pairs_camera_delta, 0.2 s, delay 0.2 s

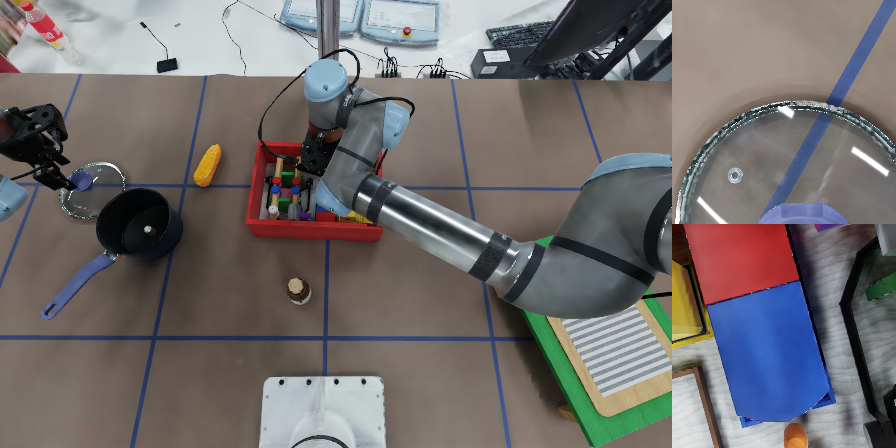R -22 -140 834, -2 36 93, -95 -29 9, 28. L -663 -122 784, -1 36 93, 49 81 -31, 76. Camera 788, 1 -36 -93

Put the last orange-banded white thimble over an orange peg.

R: position x=+2 y=-13 z=-29 rotation rx=-0.1 ry=+0.0 rz=+0.0 grip=+1 | L: position x=+0 y=+0 z=+0 grip=+1
